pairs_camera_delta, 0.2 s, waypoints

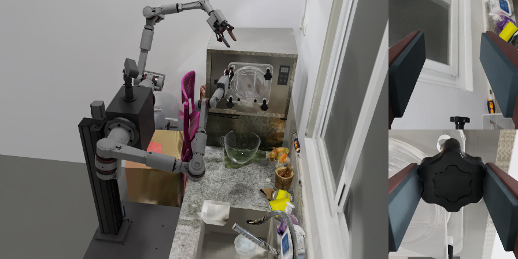R 190 -290 1934, 33 -54 78, 1 -82 -57, 40. L 183 -440 1837, 43 81 -39, -63 59 51, 38. Base. Head 24 24. Camera 1631, 0 -83 -56

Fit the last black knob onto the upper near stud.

R: position x=+1 y=-1 z=+2 rotation rx=+0.0 ry=+0.0 rz=+0.1 grip=-40 | L: grip=+1 | base forward=+0 left=+0 turn_left=+0.0 | head pan=-0.1 tilt=+0.1
